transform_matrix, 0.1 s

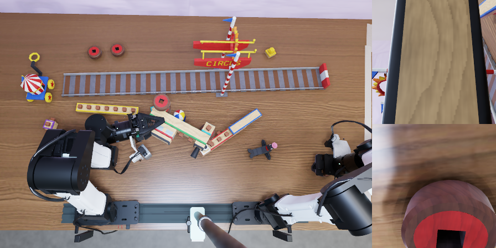R 139 -476 28, -1 2 -100, -12 -99 -2, 79. L 268 78 152, 25 -97 -1, -1 1 -100, 31. Camera 40 21 912, 28 -2 -96, 0 -100 2
right matrix: 0.993 -0.116 -0.013 0.139 -0.116 -0.993 0.021 -0.476 -0.015 -0.020 -1.000 0.028; gripper: 0.079
left matrix: -0.968 -0.007 0.251 0.268 -0.251 0.009 -0.968 0.078 0.005 -1.000 -0.011 0.152; gripper: 0.031

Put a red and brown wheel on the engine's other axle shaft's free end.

right matrix: 0.993 -0.116 0.001 0.141 -0.116 -0.993 0.002 -0.481 0.001 -0.002 -1.000 0.021
left matrix: -0.968 -0.009 0.251 0.268 -0.251 0.009 -0.968 0.078 0.006 -1.000 -0.011 0.151; gripper: 0.000
